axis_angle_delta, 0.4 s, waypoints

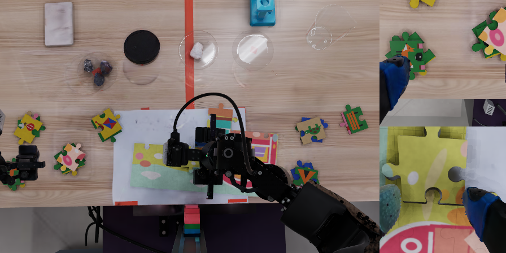R 187 -16 19, 2 28 -96, 100 -6 0, 43. L 197 333 121, 25 -1 -97, -2 -100 0, 65. Camera 160 3 848, 11 0 -99, -2 -100 0

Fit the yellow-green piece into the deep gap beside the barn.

right position: -0.1 -0.4 -0.2; rotation: -0.62 0.68 0.39 0.6; gripper: 3.9
left position: 0.0 0.0 0.0; gripper: 6.6
